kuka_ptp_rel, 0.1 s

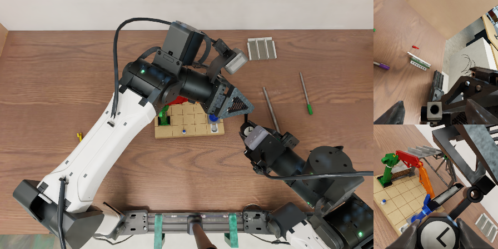R joints 31 34 46 -34 -6 -33, 217 -112 301, 77 53 -37, 64 -60 47, 30. L joints -36 96 98 -47 58 -6, 266 -93 343, -15 -91 -38, -72 -16 68, 53. Camera 62 32 784, 33 -1 -94, 0 -100 0

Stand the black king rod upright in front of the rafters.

R: GRIP(0.0)
L: PTP_REL {A1 -0.04, A2 -0.03, A3 0.10, A4 -0.09, A5 -0.14, A6 0.05}
L: GRIP(48.2)
